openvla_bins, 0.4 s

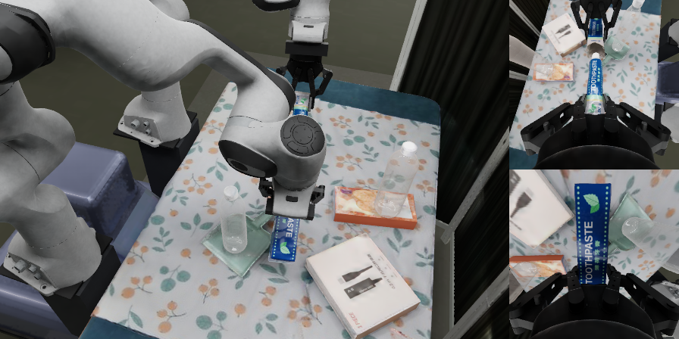R 78 67 972, 1 36 93, -99 -13 6, 51. L 114 -162 1055, -4 89 44, -99 -9 9, 33. Camera 903, 0 -68 -74

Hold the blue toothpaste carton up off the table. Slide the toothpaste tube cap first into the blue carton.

128 128 128 128 128 128 153 124 146 122 126 126 127 0
